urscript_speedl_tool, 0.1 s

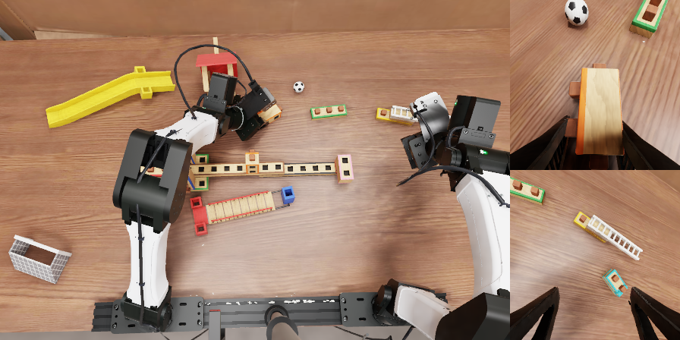R 361 701 324, 13 82 56, 90 -34 28, 64. L 10 856 455, 60 71 37, 53 -1 -85, 42. Camera 872, -1 94 34, 100 1 0

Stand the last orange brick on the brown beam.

speedl(in_tool([0.000, 0.000, 0.000, 0.00, 0.00, 0.00]), a=5) # right
rq_move(71) # right
speedl(in_tool([0.000, 0.000, 0.000, -0.03, -0.01, 0.03]), a=5) # left
rq_move(255) # left
